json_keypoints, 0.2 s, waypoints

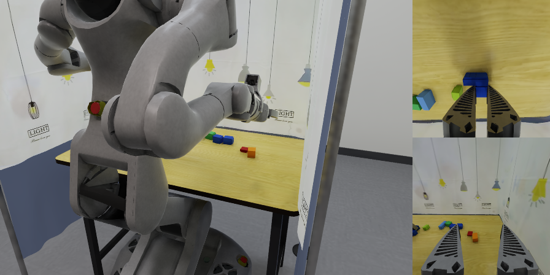R 359 -249 229, 93 3 -37, 3 -100 -1, 119. L 543 251 29, 34 -2 -94, 5 100 0, 32. Camera -604 -440 529, 86 35 -38, 37 -93 0
{"right": {"points": [247.5, -252.5, 272.5, 357.1, -179.0, 229.7, 361.2, -318.2, 227.7]}, "left": {"points": [501.9, 253.9, 141.5, 544.6, 277.4, 28.7, 541.7, 225.1, 28.9]}}

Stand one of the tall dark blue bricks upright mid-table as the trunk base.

{"right": {"points": [247.5, -252.5, 272.5, 357.1, -179.1, 229.7, 361.2, -318.2, 227.7]}, "left": {"points": [504.6, 251.0, 167.4, 545.9, 258.6, 54.5, 544.9, 238.5, 54.6]}}
